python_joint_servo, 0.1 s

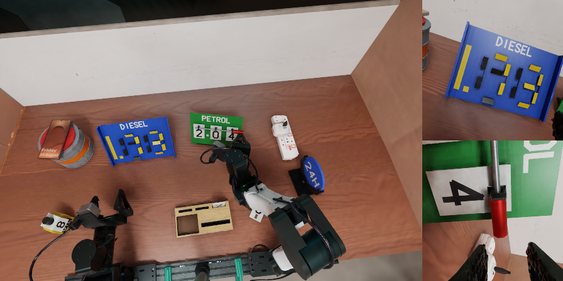R joints 23 94 34 37 33 -76, 412 -181 127, 92 -21 -33, 32 -8 94, 31. L joints 6 0 2 -7 5 -19, 240 269 173, 99 3 -10, 6 -94 32, 95. Camera 49 -50 878, 45 -3 -89, -10 -99 -2
right.servo_j([0.401, 1.636, 0.585, 0.637, 0.577, -1.322])
right.gripper.move(0.031)
left.servo_j([0.097, 0.004, 0.029, -0.122, 0.090, -0.335])
left.gripper.move(0.095)

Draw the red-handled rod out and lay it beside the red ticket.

right.servo_j([0.375, 1.711, 0.617, 0.695, 0.547, -1.343])
right.gripper.move(0.030)
